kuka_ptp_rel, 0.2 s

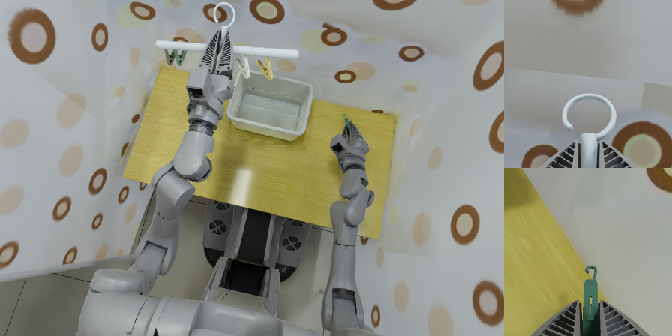R joints -91 -9 -4 -106 -55 -27 33, 641 -267 73, 84 -1 -54, 44 -55 71, 14. L joints 83 9 9 -147 -25 52 31, 635 180 467, 100 3 1, 3 -99 12, 14. Camera 177 7 1087, 22 5 -97, 21 -98 0

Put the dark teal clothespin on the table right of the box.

R: PTP_REL {A1 0.45, A2 0.49, A3 1.61, A4 1.73, A5 -2.51, A6 0.08, A7 2.91}
R: GRIP(10.2)
L: GRIP(0.0)
